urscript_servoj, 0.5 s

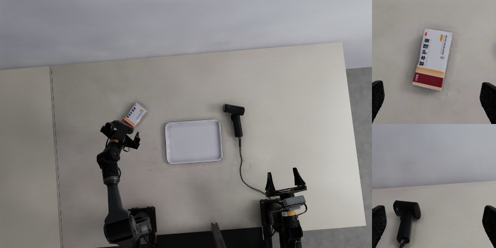R joints 4 0 -1 2 12 3, 190 -293 232, 99 9 -7, 8 -99 -12, 100. L joints 11 99 -67 -24 39 59, 411 331 160, 49 -16 -86, -51 -85 -13, 100. Camera 351 75 1519, 5 0 -100, -7 -100 0
servoj([0.0715, -0.0011, -0.0212, 0.0338, 0.2127, 0.0567]) # right
rq_move(0) # right
servoj([0.1973, 1.7318, -1.1663, -0.4115, 0.6860, 1.0296]) # left
rq_move(0) # left

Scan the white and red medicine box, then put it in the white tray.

servoj([0.2143, 1.9917, -1.3508, -0.4883, 0.7790, 1.1977]) # left
